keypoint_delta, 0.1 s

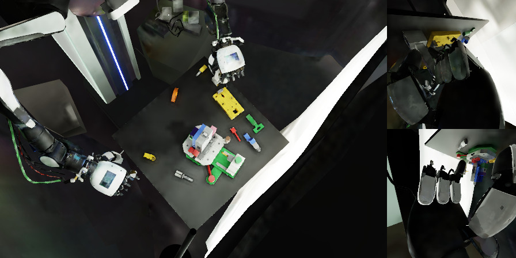R -222 1119 187, 54 60 59, -75 1 67, 54, tips 35 114 71, 39 35 78, 22 74 5, 36 74 -9, 47 74 -25. L 97 1198 547, -56 71 -42, 61 1 -79, 14, tips 44 -91 73, 42 -48 75, 28 -73 16, 41 -70 3, 56 -67 -11. Camera 1244, 0 96 27, 100 0 0

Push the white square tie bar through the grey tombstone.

R500500500505499496496500504t500500500i500500500 L491460492496499505514502484
